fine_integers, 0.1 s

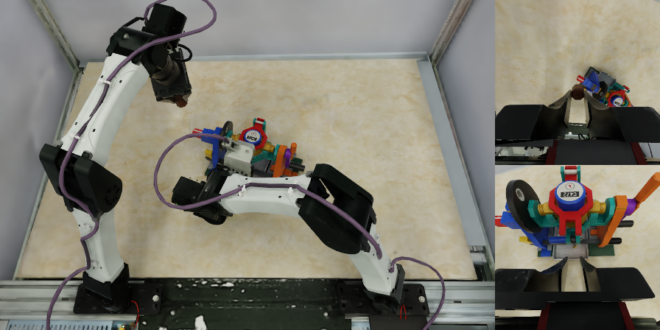R 276 15 89, 83 -29 -48, -34 -94 -1, 24. L 419 158 239, 49 1 -87, 19 -98 9, 26. Camera -167 -35 953, 49 4 -87, 1 -100 -4
27564,1546,8852,25259,-4549,15058,2435,41895,15813,23879,29807,3195,7774,2580

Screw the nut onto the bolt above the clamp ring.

27717,1133,5888,23232,-3970,17347,2394,41897,15813,23878,29795,3184,7786,0
